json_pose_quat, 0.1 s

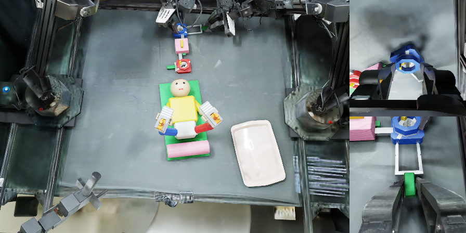R 340 -82 21, -8 82 -56, 99 11 1, 13. L 329 26 30, -21 -45 -87, 91 -41 0, 43. Camera -292 25 909, 28 0 -96, 5 -100 1
{"right": {"position": [0.340, -0.082, 0.021], "rotation": [0.345, -0.588, -0.659, -0.317], "gripper": 0.013}, "left": {"position": [0.329, 0.026, 0.030], "rotation": [0.137, 0.813, 0.523, -0.215], "gripper": 0.043}}

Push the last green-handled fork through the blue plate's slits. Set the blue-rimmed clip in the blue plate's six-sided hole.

{"right": {"position": [0.337, -0.078, 0.020], "rotation": [0.344, -0.585, -0.663, -0.316], "gripper": 0.000}, "left": {"rotation": [0.138, 0.812, 0.524, -0.215], "gripper": 0.000}}
